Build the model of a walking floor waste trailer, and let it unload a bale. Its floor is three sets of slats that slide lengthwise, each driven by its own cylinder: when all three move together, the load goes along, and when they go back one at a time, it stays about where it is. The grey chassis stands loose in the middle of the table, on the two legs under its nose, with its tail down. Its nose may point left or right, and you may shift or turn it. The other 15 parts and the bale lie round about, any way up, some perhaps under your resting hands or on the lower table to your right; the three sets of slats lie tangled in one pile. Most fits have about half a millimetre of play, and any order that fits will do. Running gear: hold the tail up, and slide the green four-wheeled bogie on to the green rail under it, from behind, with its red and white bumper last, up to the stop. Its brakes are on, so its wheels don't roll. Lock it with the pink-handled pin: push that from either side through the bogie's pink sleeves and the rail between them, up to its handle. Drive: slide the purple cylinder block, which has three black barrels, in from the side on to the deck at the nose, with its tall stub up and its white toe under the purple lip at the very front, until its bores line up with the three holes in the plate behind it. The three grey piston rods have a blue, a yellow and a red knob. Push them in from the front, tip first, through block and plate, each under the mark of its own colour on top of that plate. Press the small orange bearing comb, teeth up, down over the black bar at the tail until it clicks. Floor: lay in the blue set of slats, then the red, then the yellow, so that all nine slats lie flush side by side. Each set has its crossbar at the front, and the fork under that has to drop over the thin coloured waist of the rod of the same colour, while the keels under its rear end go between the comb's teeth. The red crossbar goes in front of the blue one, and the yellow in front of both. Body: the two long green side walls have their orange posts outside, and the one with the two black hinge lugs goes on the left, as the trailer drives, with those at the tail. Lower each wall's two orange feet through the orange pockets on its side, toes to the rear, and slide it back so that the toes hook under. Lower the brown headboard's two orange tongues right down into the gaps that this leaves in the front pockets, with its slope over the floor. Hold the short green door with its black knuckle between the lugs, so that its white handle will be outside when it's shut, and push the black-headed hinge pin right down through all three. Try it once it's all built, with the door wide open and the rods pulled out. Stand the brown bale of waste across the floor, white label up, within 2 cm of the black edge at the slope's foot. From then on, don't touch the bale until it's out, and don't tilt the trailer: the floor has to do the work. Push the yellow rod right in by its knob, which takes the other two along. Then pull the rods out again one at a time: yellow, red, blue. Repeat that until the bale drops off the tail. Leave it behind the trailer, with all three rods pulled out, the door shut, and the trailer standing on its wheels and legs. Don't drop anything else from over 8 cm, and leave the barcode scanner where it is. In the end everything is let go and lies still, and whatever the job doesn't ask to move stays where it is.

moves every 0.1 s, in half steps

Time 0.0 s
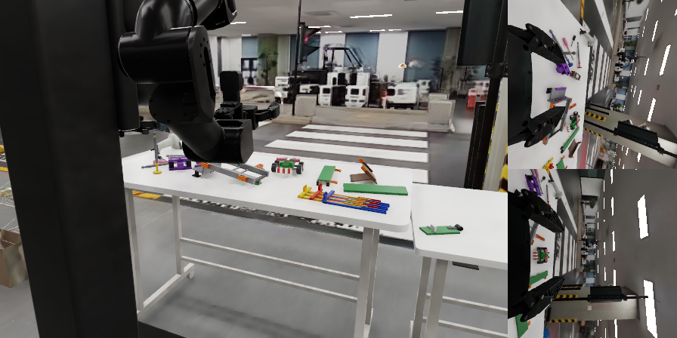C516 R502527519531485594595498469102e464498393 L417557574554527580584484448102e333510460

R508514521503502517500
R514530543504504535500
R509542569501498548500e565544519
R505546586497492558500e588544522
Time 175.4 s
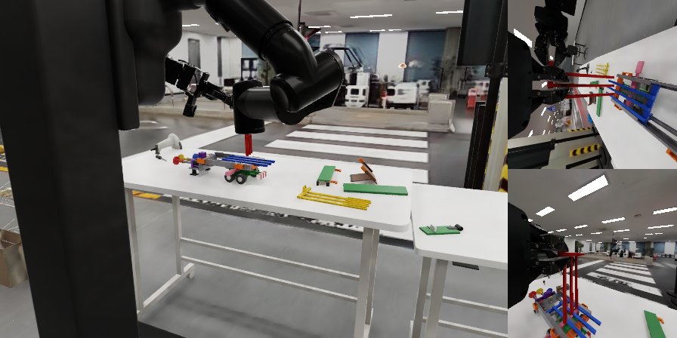C516 R492528565495507600505600493012e521508422 L493537575587545478521507597011e357494565

L501500502500500500486
L501498502500500500491
L501498502500500500491
L501500502500500500491
L501500502
L500500500
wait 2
R500500500500500500516
R500500500500500500516
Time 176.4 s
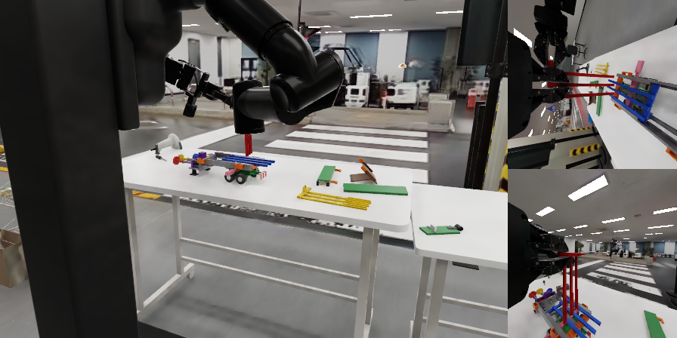C516 R492528565495507600505600493017e521508422 L493538575587545478521507597009e357494565

R500500500500500500514
R502504499498500501506 L501496502
R502504499 L501496502
R502504499 L501496502
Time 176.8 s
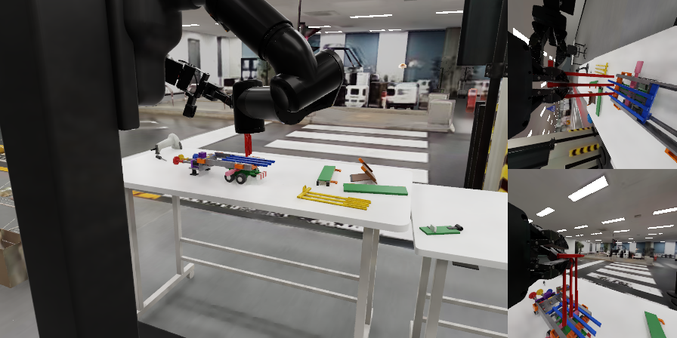C516 R492527565495507600504600493026e521508422 L493538575587545478521507597009e357494565

R502504499
hold
R501500474
R502498450
R501498436
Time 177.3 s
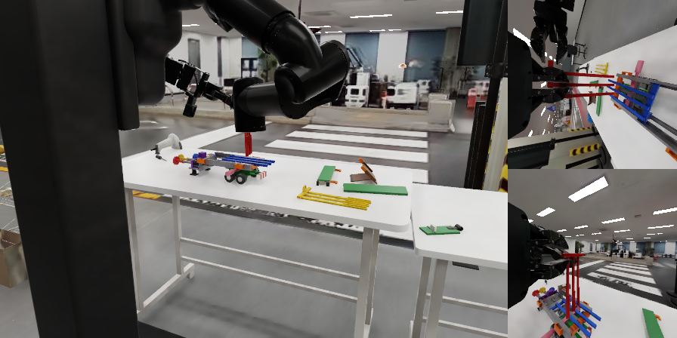C516 R493527558495507600505600493026e523503418 L493538575587545478521507598009e357494566

R503498435
R503498442 L480480505497498502491
R502498452 L461462512492494502491
R501500474 L460456519481478507491
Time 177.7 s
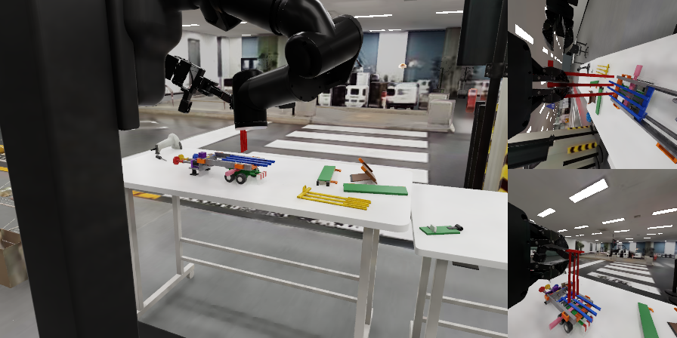C516 R493527548495507600504600493026e527493412 L488533577587546480516513598009e353492566

R501502490 L469464514466464513491
L475472505461460516491
L476480510459458517491
L477490509458458516491
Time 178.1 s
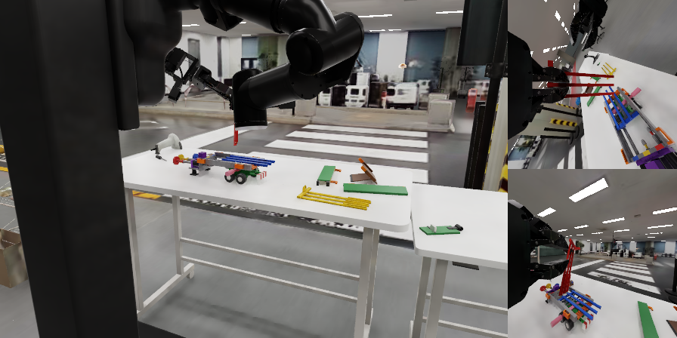C516 R493527547495508600504600493026e527492412 L483528579585552492484541590009e350491565

L479494512458458516491
L479504512456458517491
L482508513456458517491
L485514509456456517491
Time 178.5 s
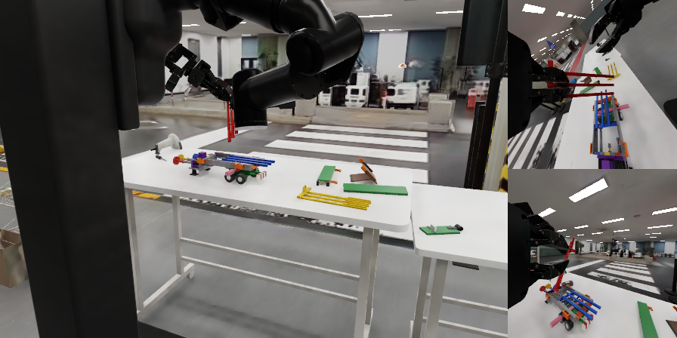C516 R493527547495507600504600493026e527492412 L478528582579561501452561563009e349493564

L486516508456456517491
L486520504458458516491
L488522503458458516491
L488528503456458517491
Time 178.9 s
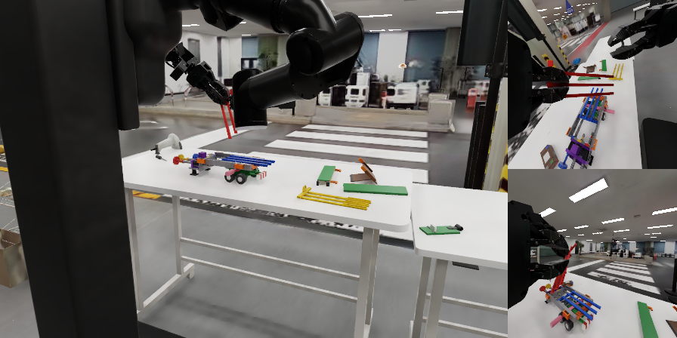C516 R493527547495507600504600493026e527492412 L475533584570572504430567523009e350498561

L489530502455458515491
L489534502456458517491
L488538500456458517491
L491542501457458514491
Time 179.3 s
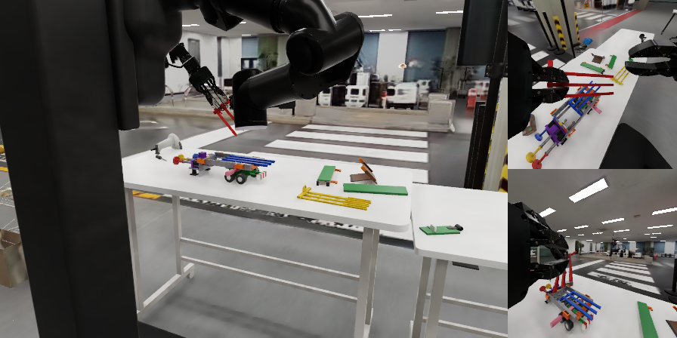C516 R493527547495507600504600493026e527492412 L472540586560580501422558479009e354503559

L489546502458458516491
L488554503456458517491
L489558504456456517491
L487566505456456517491
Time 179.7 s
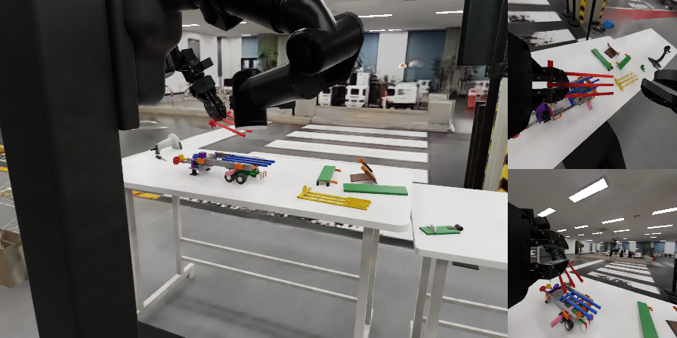C516 R493527547495507600504600493026e527492412 L469550587551586492429536440009e360508556

L490572503456456517491
L487584505456456517491
L488588503456458517491
L486590504469470514491
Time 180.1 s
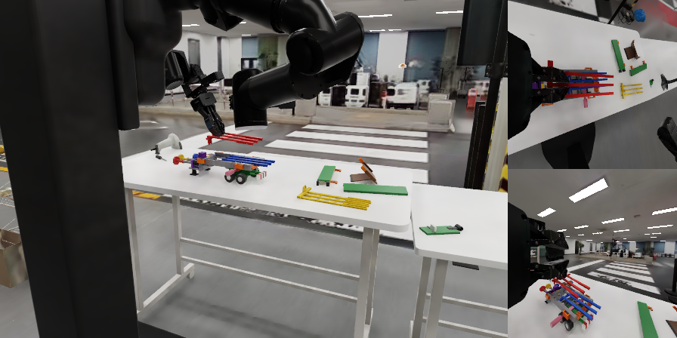C516 R493527547495507600504600493026e527492412 L467566588545587480448508415009e368512554

L490584503480480510491
L494572501489490504491
L497560499
L497534499
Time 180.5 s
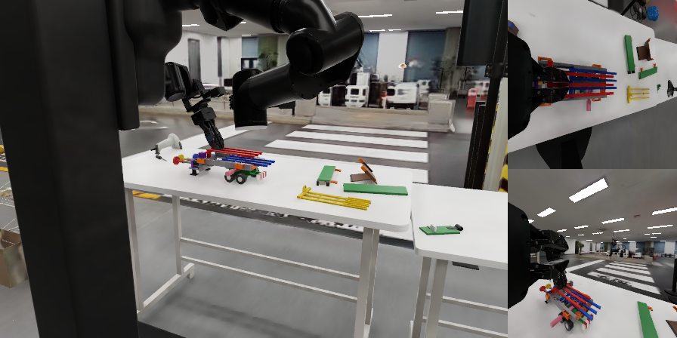C516 R493527547495507600504600493026e527492412 L466578588544587477454500411009e371514552

L498514497
L502502496
L502502496
L502502496
hold
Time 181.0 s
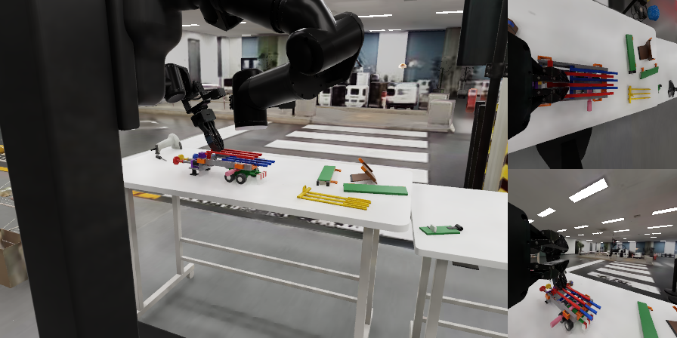C516 R493527547495507600504600493026e527492412 L466579588544587477454500411009e371515551

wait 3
L500504500
L500506500
L500508500499500498491
L500508500
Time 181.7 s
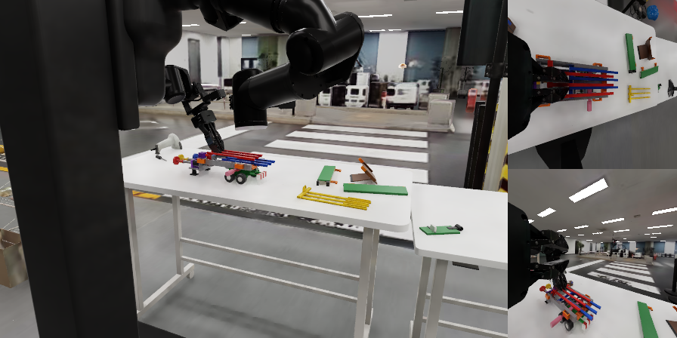C516 R493527547495507600504600493026e527492412 L466580588544587477453500411009e371515551

L499508503
L499508503
L501508502
L500508500
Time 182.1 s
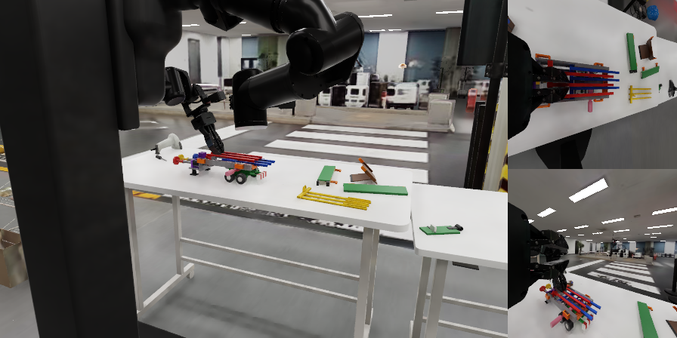C516 R493527547495507600504600493026e527492412 L466582588544587477454500411009e372515551

L500508500
L498508501
L498508501
L500510500
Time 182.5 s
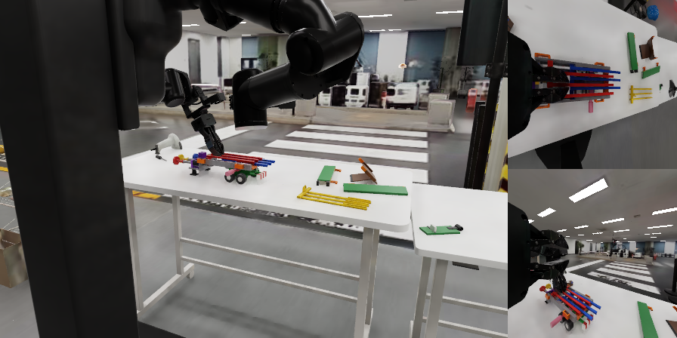C516 R493527547495507600504600493026e527492412 L466584588544586477454500411009e372515550

L500510500
L500508500
L498508501
L500508500
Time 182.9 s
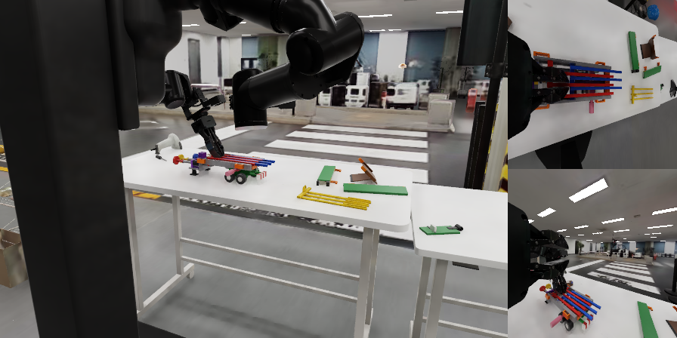C516 R493527547495507600504600493026e527492412 L466585588544586477454500411009e372516550

L500506500
L500506500
L498506501e495494508
L498506501e495494508
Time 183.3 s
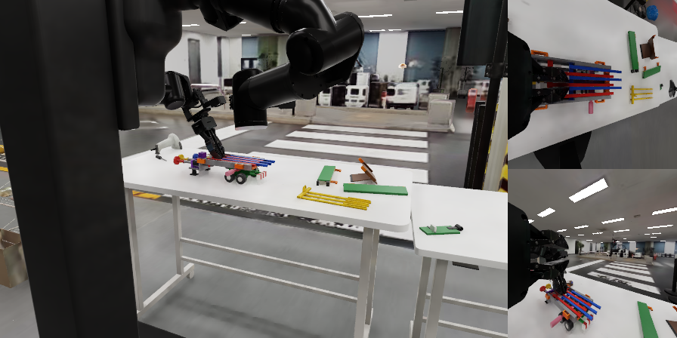C516 R493527547495507600504600493026e527492412 L467586588545586476454500411009e372515551

L500500500500500500491
hold
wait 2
L498500501500500500514
L498500501500500500506
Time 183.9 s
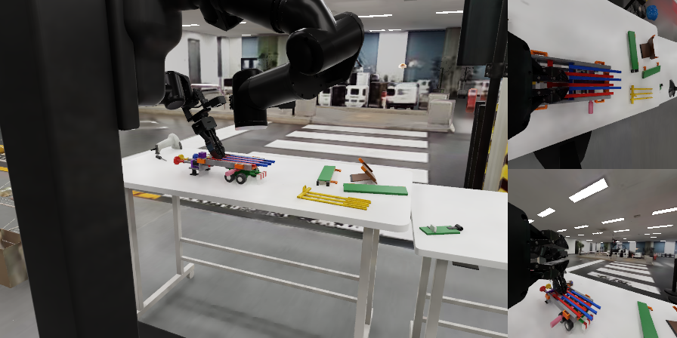C516 R493527547495507600504600493026e527492412 L467586588545586476454500411013e372515551

hold
hold
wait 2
L491474505
L480446510
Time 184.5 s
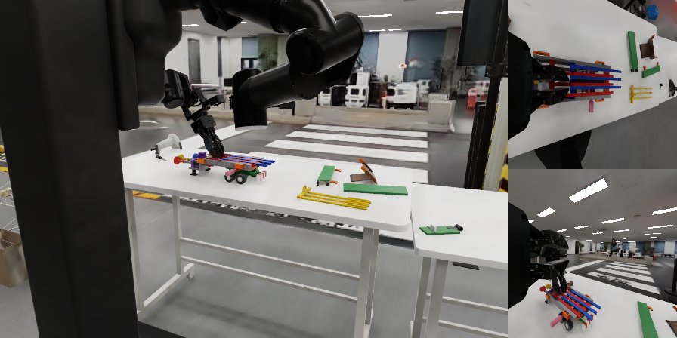C516 R493527547495507600504600493026e527492412 L465583588545586476454499411015e370514552

L461440521511514503500
L447448525519530505500
L442470523528544509500
L442484521534550510500
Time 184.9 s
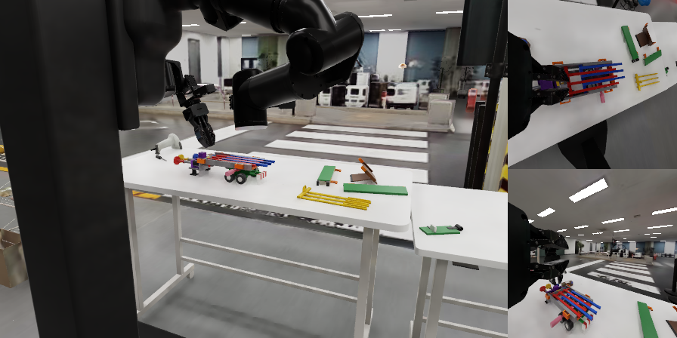C516 R493527547495507600504600493026e527492412 L455575593536591480434510425015e362509556

L444494515535554512500
L445496517533554513500
L446498518533554513500
L446498518535554512500
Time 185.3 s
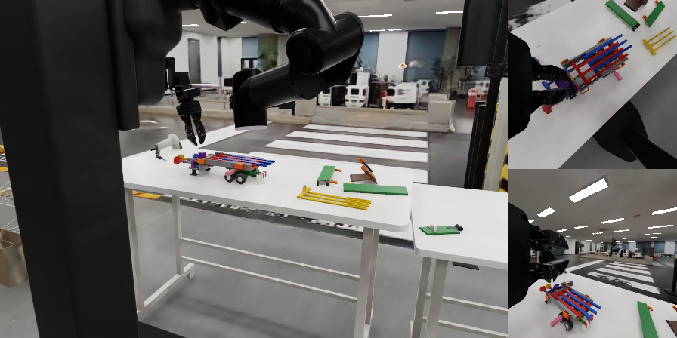C516 R493527547495507600504600493026e527492412 L444574596523597492410518460015e354503559

L446502518535554512500
L448504517535556512500
L448506517534554510504
L449508516532554511500
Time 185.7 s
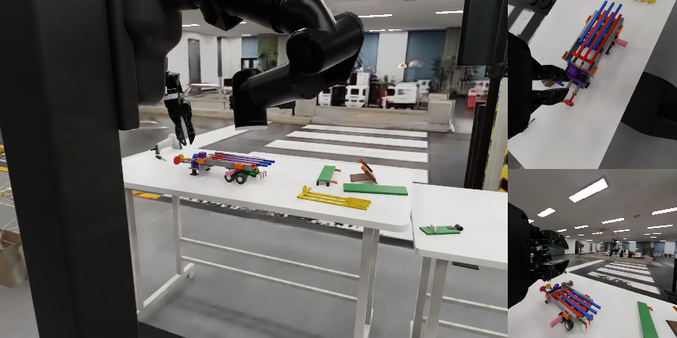C516 R493527547495507600504600493026e527492412 L433575600516598510401516502016e347497561

L450512514533554513500
L454514513532552511500
L460520510528546509500
L466522509524540509500
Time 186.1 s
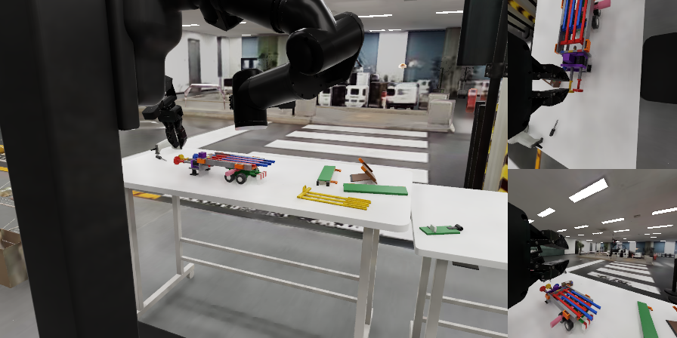C516 R493527547495507600504600493026e527492412 L424578604515595526408504538018e341493560

L474532504515524505500
L482538501507512503500
L489528497
L495512499
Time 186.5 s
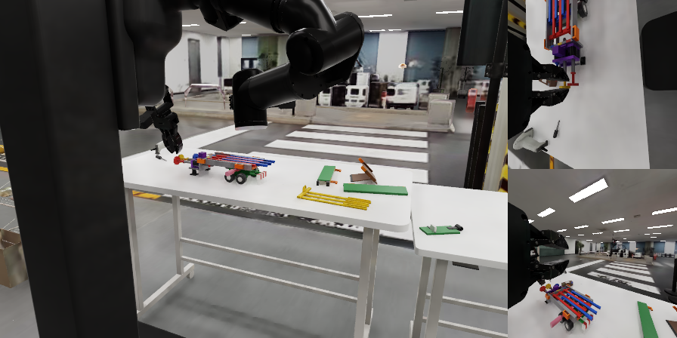C516 R493527547495507600504600493026e527492412 L421583604516594530411500546018e339493559

hold
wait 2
L501510502
L502520503
L502528499
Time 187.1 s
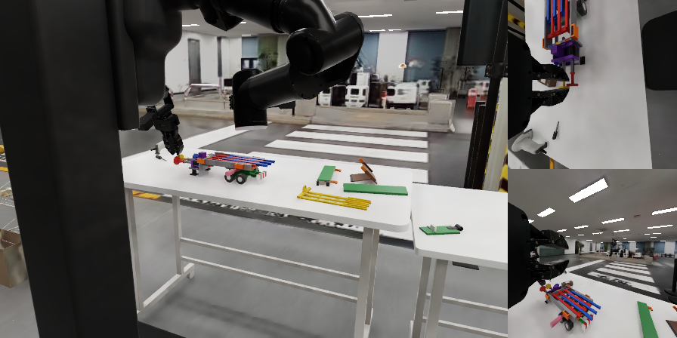C516 R493527547495507600504600493026e527492412 L421586605516594530412500547018e341494559

L501530497
L515520491
L530508484
L540502478
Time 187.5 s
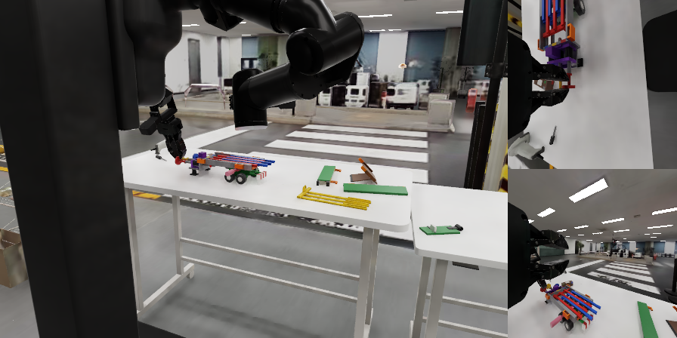C516 R493527547495507600504600493026e527492412 L425589603516594530411500546019e343496560

L539502476
L526502482
L520500486
L518500487
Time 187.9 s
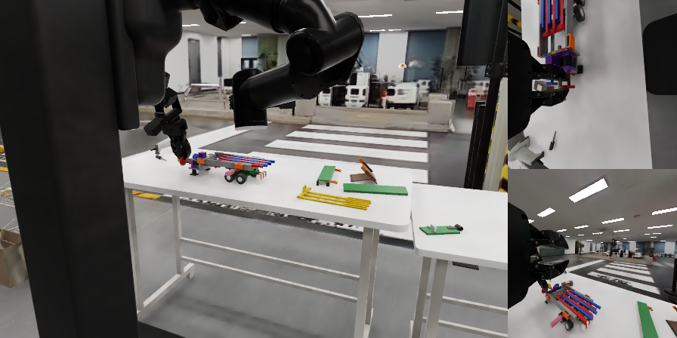C516 R493527547495507600504600493026e527492412 L430589601515594530411500546019e346498560

L514488489
L504476495
L493472504
L492472510
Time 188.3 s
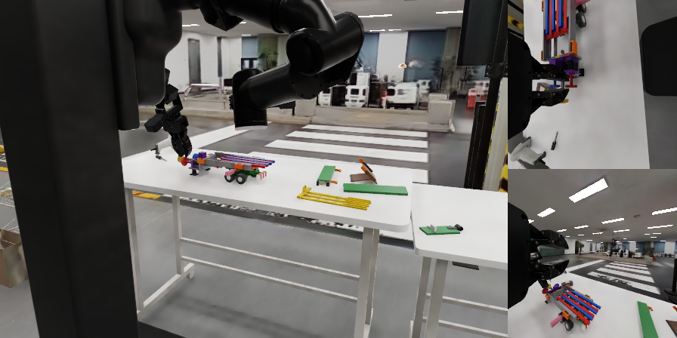C516 R493527547495507600504600493026e527492412 L431586599516594529412500547019e346497560

L492484507
L499492503
hold
hold
R511514484497500495500
